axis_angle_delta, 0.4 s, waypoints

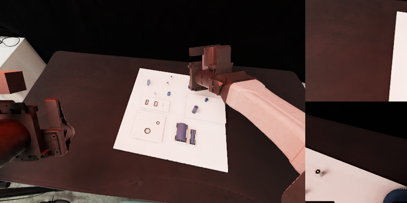R 605 -124 50, 74 15 -65, 20 -98 0, 12. L 335 252 213, 74 2 -67, 2 -100 0, 73. Camera 225 38 528, 53 0 -85, 1 -100 1

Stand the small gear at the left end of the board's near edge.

right position: -2.4 2.3 6.4; rotation: 0.31 -0.95 -0.01 0.7; gripper: 0.0
left position: 0.0 0.0 -0.1; rotation: -0.12 0.99 0.10 0.1
